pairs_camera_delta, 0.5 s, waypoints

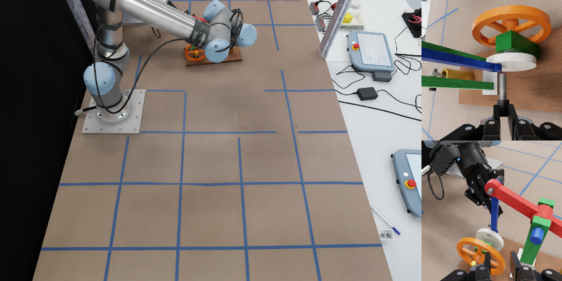R -5 -458 1232, -44 -29 85, 84 -47 28, 26. L -102 -545 1391, 71 56 42, -70 47 54, 13. Camera 1018, 0 -51 -86

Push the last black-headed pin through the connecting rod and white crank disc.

R: position x=+0 y=+0 z=+0 rotation rx=+0.0 ry=+0.1 rz=+0.1 grip=-1 | L: position x=+15 y=+5 z=-1 rotation rx=-3.6 ry=-0.3 rz=-0.7 grip=-13
